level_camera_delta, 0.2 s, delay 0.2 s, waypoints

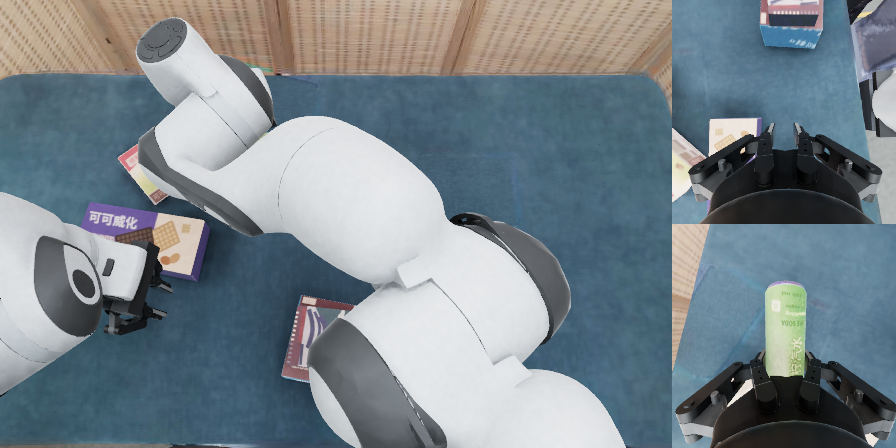R -159 794 429, 15 99 6, 32 1 -95, 53. L -278 756 156, 25 97 -4, -15 0 -99, 30. Camera 861, 0 94 35, 100 0 0

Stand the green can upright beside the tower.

R503498496499500501460 L499500501501501500501
